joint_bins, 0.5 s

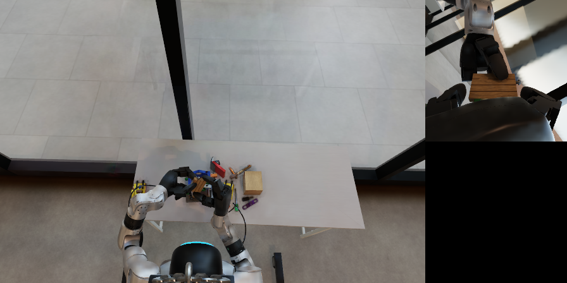R joints -9 -7 25 -9 -35 -14 -42, 289 0 264, 45 88 17, 32 -34 89, 79, tips -24 38 131, -28 127 125, -51 43 53. L joints -39 32 -3 -18 -84 69 35, 298 17 280, -4 -99 15, 96 -8 -28, 11, tips 19 73 123, 13 85 122, 47 33 51. Camera 31 -30 1110, 45 -1 -89, 0 -100 2

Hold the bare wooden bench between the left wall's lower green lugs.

128 127 128 129 128 127 127 76 129 134 128 129 124 128 128 128 128 128 128 128 127 128 128 129 0 128 128 128 128 128 128 128 128 128
